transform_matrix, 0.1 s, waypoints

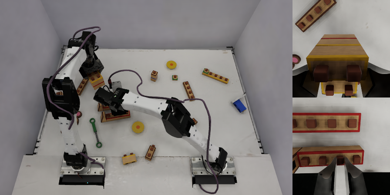R 261 146 51, 46 5 -89, 19 -98 4, 14. L 439 294 139, 30 21 -93, 57 -82 0, 63. Camera -167 21 965, 49 -1 -87, 0 -100 1
right matrix: 0.868 0.193 0.458 0.261 0.191 -0.980 0.051 0.146 0.459 0.043 -0.887 0.051; gripper: 0.014
left matrix: 0.764 0.573 0.297 0.439 0.534 -0.819 0.210 0.294 0.363 -0.002 -0.932 0.139; gripper: 0.063

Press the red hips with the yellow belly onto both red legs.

right matrix: 0.861 0.185 0.474 0.260 0.163 -0.983 0.087 0.157 0.482 0.002 -0.876 0.061; gripper: 0.000
left matrix: 0.765 0.571 0.298 0.439 0.532 -0.821 0.209 0.294 0.364 -0.002 -0.931 0.139; gripper: 0.023
